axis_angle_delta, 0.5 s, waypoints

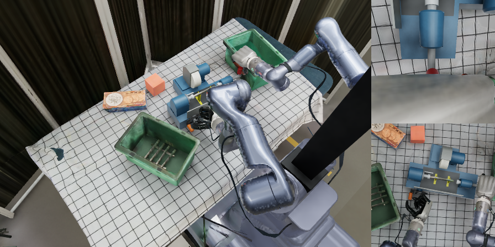R 480 -255 159, 9 -1 -100, 98 -16 9, 25, tips -12 95 117, -28 117 143, -27 72 89, -41 85 76, -54 84 63. L 413 82 109, 50 68 -54, 37 -73 -58, 33, tips 2 97 116, 18 127 137, 22 85 85, 38 88 75, 62 88 84. Camera -26 490 1081, 41 -34 -85, -63 -77 0

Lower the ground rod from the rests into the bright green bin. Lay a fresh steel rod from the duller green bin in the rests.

right position: 0.1 0.8 1.9; rotation: -0.07 -0.45 -0.89 0.6; gripper: 3.6; thumb: -0.1 -0.3 0.4; index: 0.0 0.4 0.1
left position: 0.2 1.5 3.4; rotation: -0.48 -0.06 0.87 21.1; gripper: 3.3; thumb: 0.0 0.0 -0.1; index: 0.0 -0.1 0.0
